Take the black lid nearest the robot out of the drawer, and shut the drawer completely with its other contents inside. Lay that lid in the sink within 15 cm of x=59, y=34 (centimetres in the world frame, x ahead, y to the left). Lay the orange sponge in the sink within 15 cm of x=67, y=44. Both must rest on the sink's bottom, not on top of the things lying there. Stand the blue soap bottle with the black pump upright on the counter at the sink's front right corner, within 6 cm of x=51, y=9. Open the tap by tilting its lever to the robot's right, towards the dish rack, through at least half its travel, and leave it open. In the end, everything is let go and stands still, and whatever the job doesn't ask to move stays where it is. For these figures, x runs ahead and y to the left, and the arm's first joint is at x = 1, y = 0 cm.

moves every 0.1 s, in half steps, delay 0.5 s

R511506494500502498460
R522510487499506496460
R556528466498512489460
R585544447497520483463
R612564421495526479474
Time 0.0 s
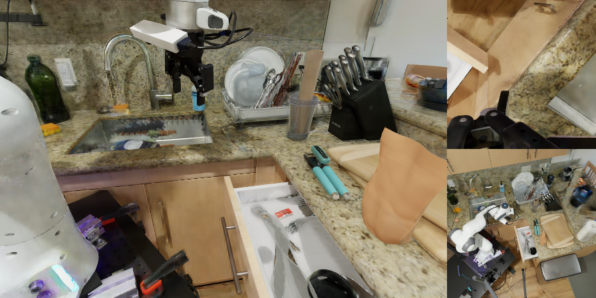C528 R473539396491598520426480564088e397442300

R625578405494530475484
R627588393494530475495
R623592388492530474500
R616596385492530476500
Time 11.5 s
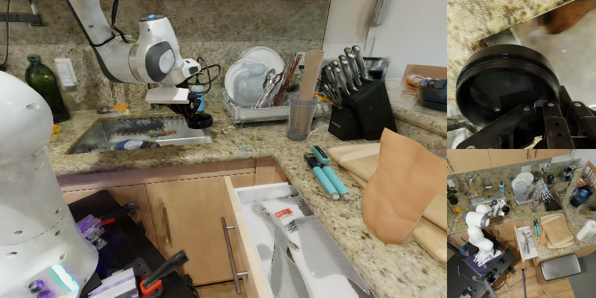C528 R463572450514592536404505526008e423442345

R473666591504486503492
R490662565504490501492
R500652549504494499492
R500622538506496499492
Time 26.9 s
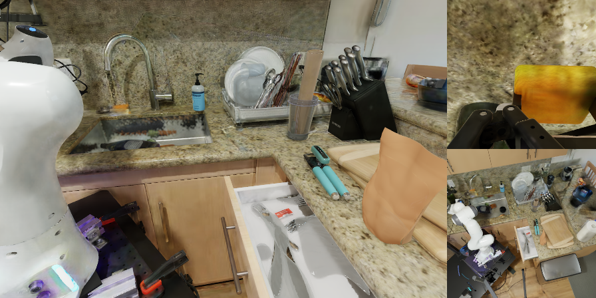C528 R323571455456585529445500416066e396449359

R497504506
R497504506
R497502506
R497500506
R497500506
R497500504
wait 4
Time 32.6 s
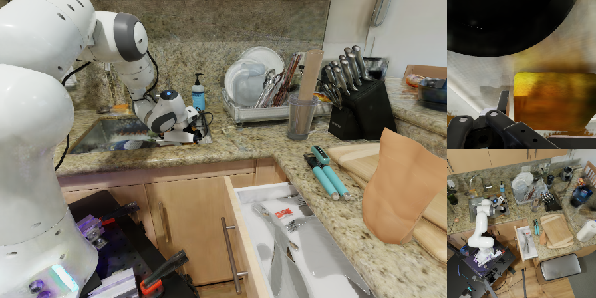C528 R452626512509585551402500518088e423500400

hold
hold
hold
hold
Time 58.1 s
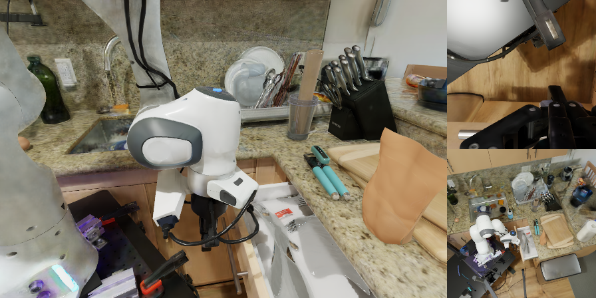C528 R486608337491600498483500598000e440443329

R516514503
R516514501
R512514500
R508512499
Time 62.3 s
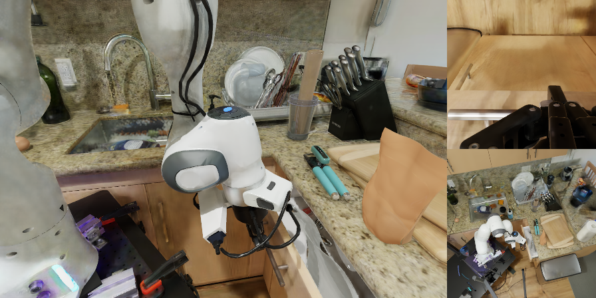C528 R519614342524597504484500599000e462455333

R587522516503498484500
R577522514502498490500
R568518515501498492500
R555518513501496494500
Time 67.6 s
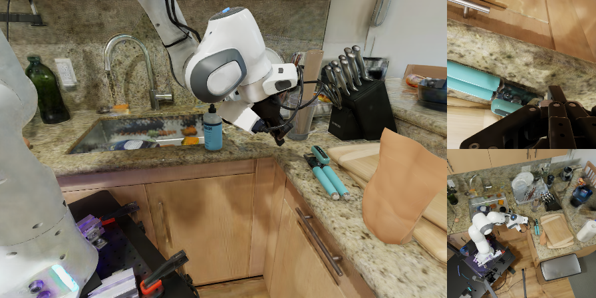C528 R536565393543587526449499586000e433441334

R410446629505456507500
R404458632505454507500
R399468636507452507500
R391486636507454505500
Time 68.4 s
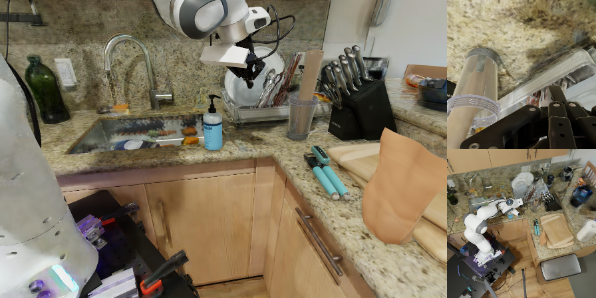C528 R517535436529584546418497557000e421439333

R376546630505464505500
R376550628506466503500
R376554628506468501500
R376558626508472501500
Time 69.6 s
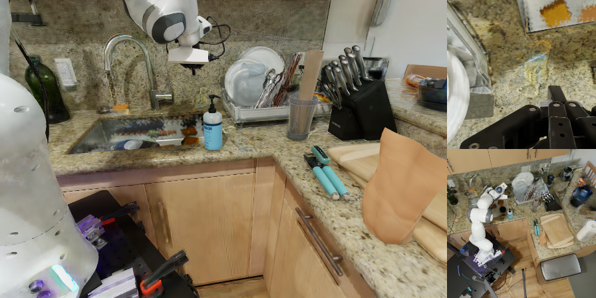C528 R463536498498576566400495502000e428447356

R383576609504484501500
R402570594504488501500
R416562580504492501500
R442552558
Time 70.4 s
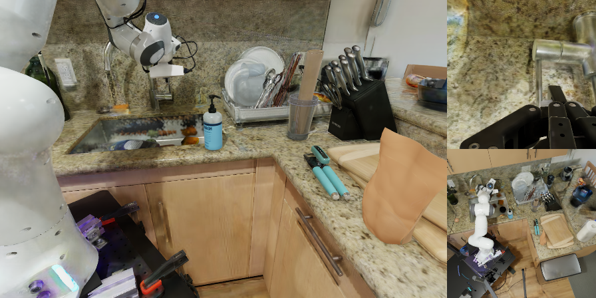C528 R426549532485570569402500478000e428465381

R495528493495502503500
R492528489493502503500
R492530489493502503500
R492528489493502503500
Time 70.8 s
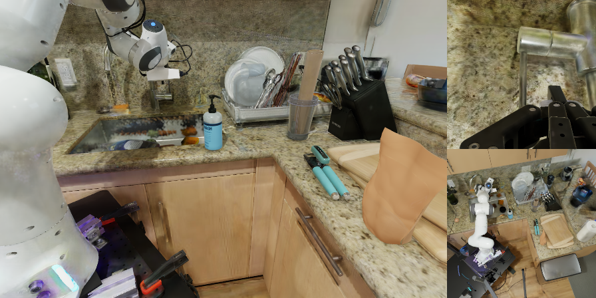C528 R420552538483569570403502475000e426472387

R494520489
R498510489
R499502492
R499498492
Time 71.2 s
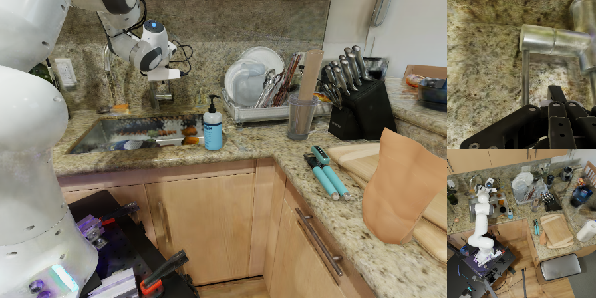C528 R420553540483569571403501476000e426473387

R499498492
R499498492
R499496494
R499496494
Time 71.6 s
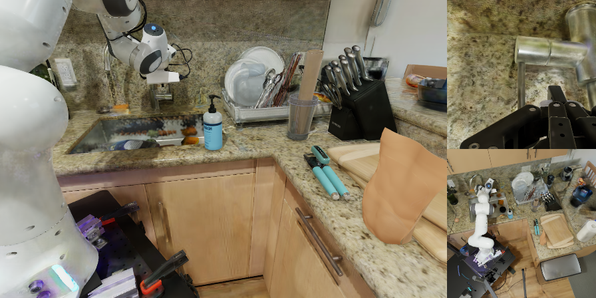C528 R419556539483570570403500476000e425474388

R501496494
R501496496
R501498496
hold
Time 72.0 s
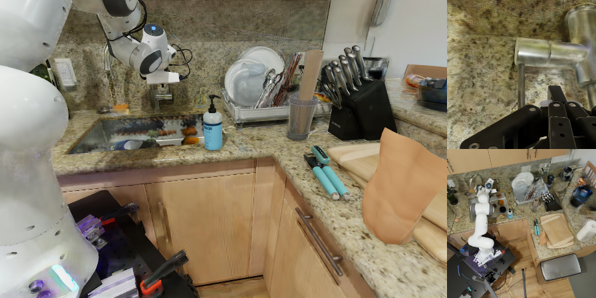C528 R419556539483570569403500477000e425474388

hold
hold
hold
hold
hold
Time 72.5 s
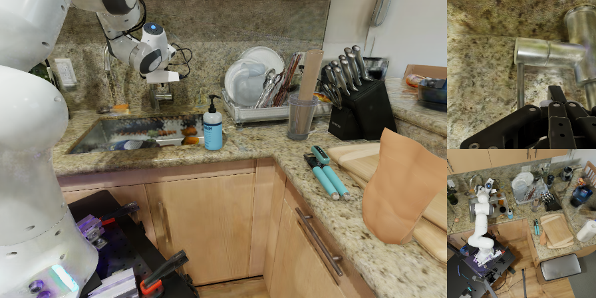C528 R419556538483570569403500476000e425473388

R500502510
R499504518
R498508536
R495510556
R497514568
R498520577
R514520567
R527518559
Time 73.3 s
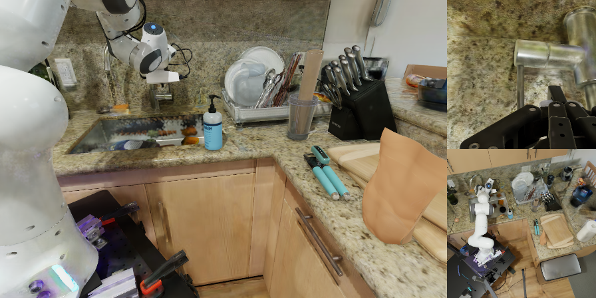C528 R420556538483571568403499476000e425473388

R539514547
R545510538
R542508531
R540504529506498499500
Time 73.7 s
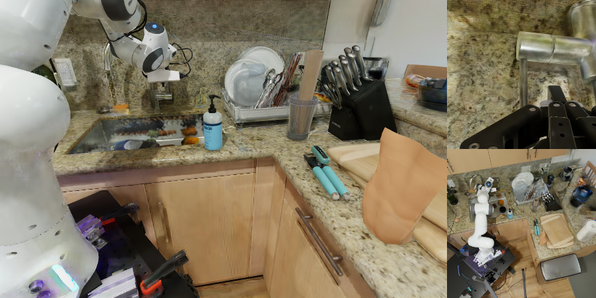C528 R419556543483572568403499476000e424477390

R528504527506498499500
R516504525506496499500
R505504517506496499500
R500504512506496499500
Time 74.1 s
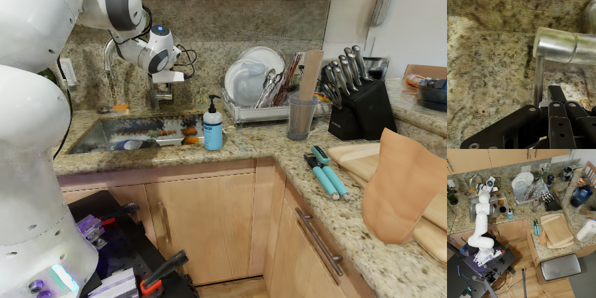C528 R424558546483572567403499477000e425481393

R501500494506498499500
R500496478
R505484456504500499540
R510470439503502496540
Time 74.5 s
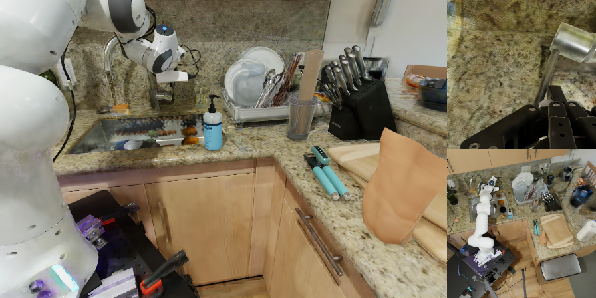C528 R428558547484572568402499478000e427482393

R521450434501504496540
R527436433498504498540
R532430436498504500540
R536430437496506499540
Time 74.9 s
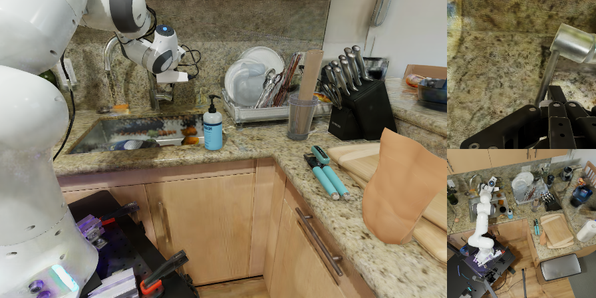C528 R429558546484571568402498479002e427481392

R538432439494506501540
R536434441494506501536
R533436445493504503526
R531438448495504503516
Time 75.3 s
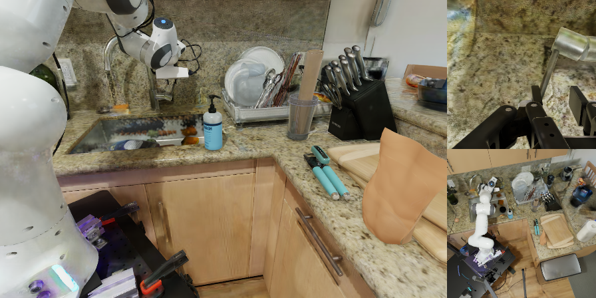C528 R432551539487572568402500480038e428472386

R523450459495504503506
R515464468
R503480482
R495494491
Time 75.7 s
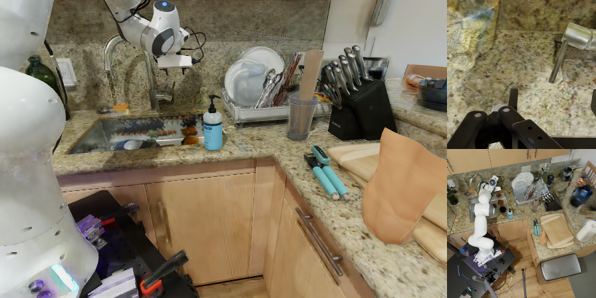C528 R439540531490574567401501483078e428463379

R492500499
R492502501
R491500503
R491496505
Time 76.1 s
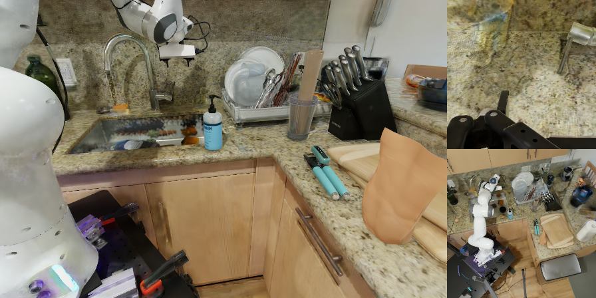C528 R444532525491575565401501486088e428458373

R493496505
R493496505
R493496505
R495498503
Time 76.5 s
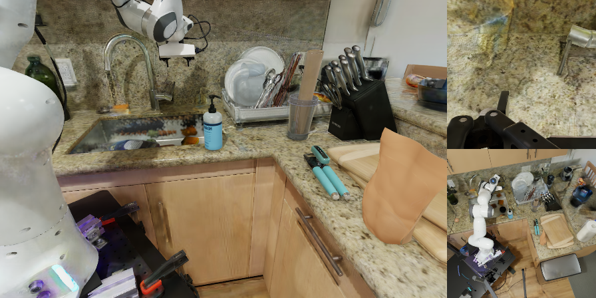C528 R444532524491576565401501486088e428457372

R497498504
hold
hold
hold
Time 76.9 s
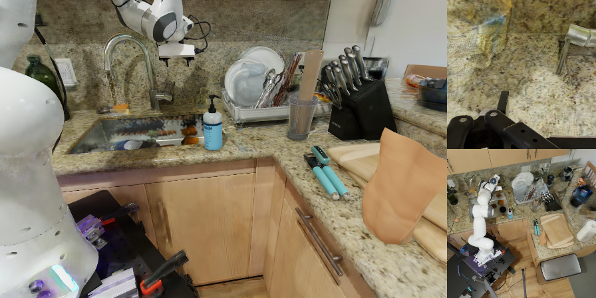C528 R444532524490575565401499486088e428457372

hold
hold
hold
hold
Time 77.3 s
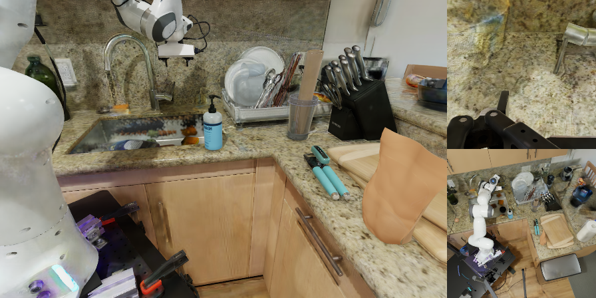C528 R443532524490575565401499486088e428457372

hold
hold
hold
hold
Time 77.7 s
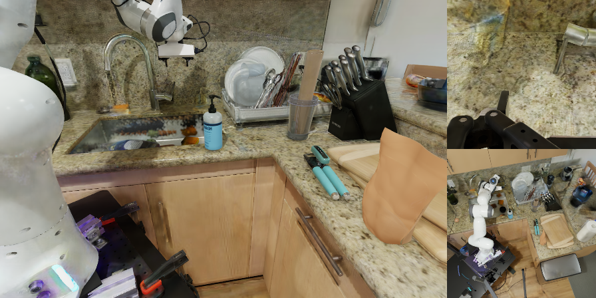C528 R443532524490575565401499485088e428457372

hold
hold
hold
hold
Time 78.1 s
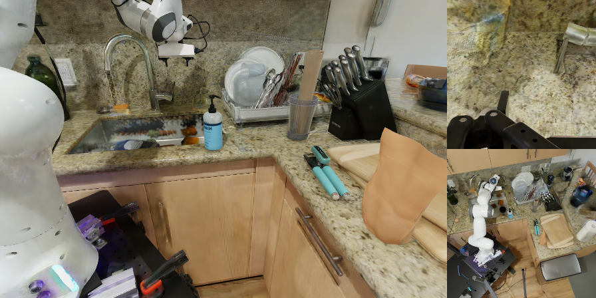C528 R443532525490575565401500485088e428457372

hold
hold
hold
hold
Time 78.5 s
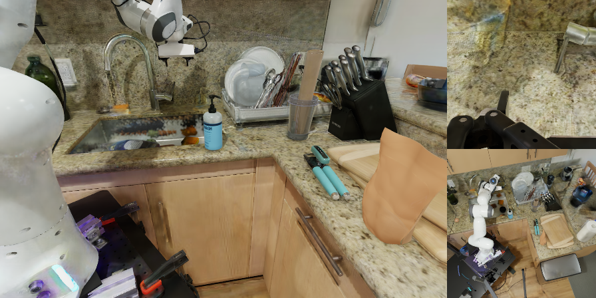C528 R443532525490575565401500485088e428457372

hold
hold
hold
hold
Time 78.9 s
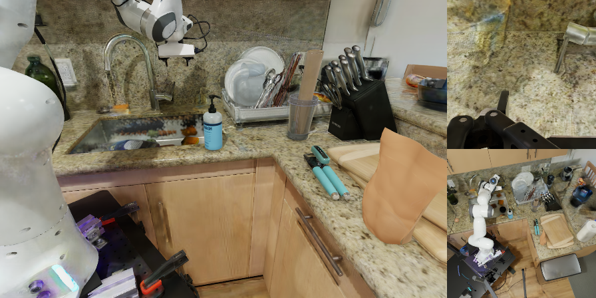C528 R443532525490575565401500485088e428457372

done
